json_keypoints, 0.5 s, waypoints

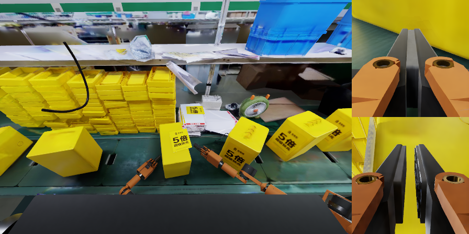R 513 -137 175, 72 69 -9, -6 -6 -100, 6. L 506 143 14, 79 -55 -25, -59 -80 -12, 0. Base. Camera 54 0 920, 71 1 -70, 0 -100 -1
{"right": {"points": [426.4, -220.3, 186.2, 513.5, -136.6, 188.5, 511.7, -138.3, 162.2]}, "left": {"points": [410.8, 209.6, 43.7, 500.1, 135.2, 12.4, 512.0, 151.1, 14.8]}, "base": [0.0, 0.0, 0.000]}

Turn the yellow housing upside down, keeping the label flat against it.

{"right": {"points": [444.0, -211.3, 179.2, 529.9, -127.0, 175.8, 528.3, -128.5, 155.9]}, "left": {"points": [410.9, 209.8, 43.7, 500.3, 135.4, 12.4, 512.1, 151.3, 14.8]}}
